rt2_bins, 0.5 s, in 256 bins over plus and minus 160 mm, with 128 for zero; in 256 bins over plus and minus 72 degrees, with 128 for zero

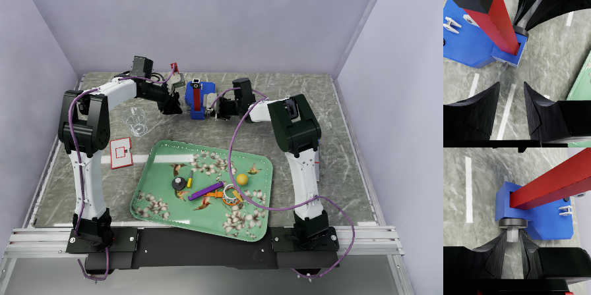R 491 -12 41, 30 85 -43, 86 -5 50, 21. L 478 106 82, 23 -78 -59, -96 -29 0, 37. Camera -197 -38 878, 53 -2 -85, -1 -100 1

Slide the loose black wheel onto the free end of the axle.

0 119 114 136 128 128 129 158 128 128 128 128 128 128 144
